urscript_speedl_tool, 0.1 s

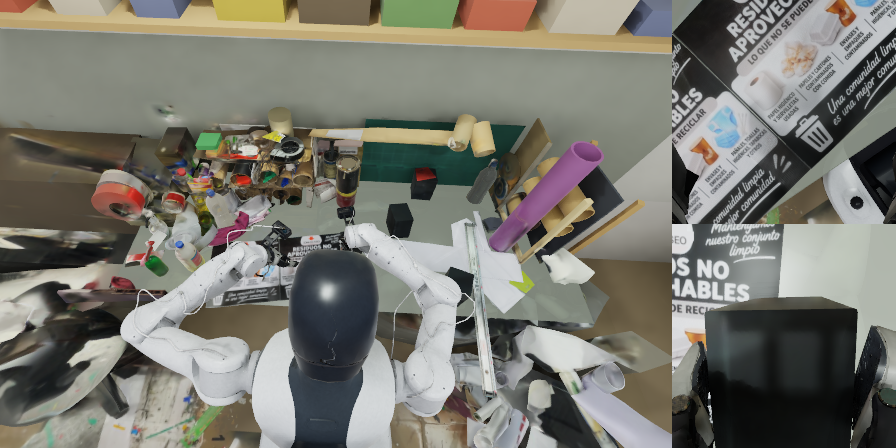R 71 1131 667, -11 86 49, 98 0 21, 87. L -184 1063 551, 38 79 48, 79 0 -62, 119. Camera 1281, 1 84 54, 100 -1 0

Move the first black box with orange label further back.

speedl(in_tool([-0.016, -0.014, 0.002, 0.04, -0.01, -0.06]), a=5) # right
rq_move(155) # right
speedl(in_tool([0.000, 0.000, 0.000, 0.00, 0.00, 0.00]), a=5) # left
rq_move(0) # left
